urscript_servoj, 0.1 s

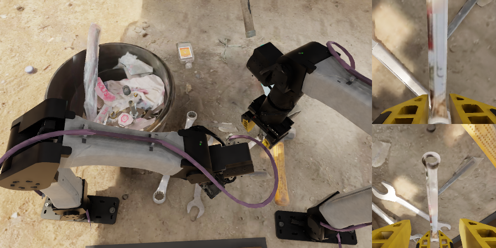R joints 35 87 73 -78 -11 81, 188 -141 147, -13 13 -98, -73 -68 0, 45. L joints -79 98 68 -45 -10 -31, 95 -36 75, 21 -20 -96, -73 -69 -1, 18. Camera -113 12 734, 48 4 -88, 8 -100 -1
servoj([0.6062, 1.5187, 1.2806, -1.3638, -0.1860, 1.4224]) # right
rq_move(133) # right
servoj([-1.3803, 1.7170, 1.1812, -0.7857, -0.1659, -0.5400]) # left
rq_move(205) # left

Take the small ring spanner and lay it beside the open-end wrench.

servoj([0.6062, 1.5187, 1.2798, -1.3638, -0.1862, 1.4229]) # right
rq_move(136) # right
servoj([-1.3800, 1.7173, 1.1795, -0.7779, -0.1693, -0.5384]) # left
rq_move(255) # left
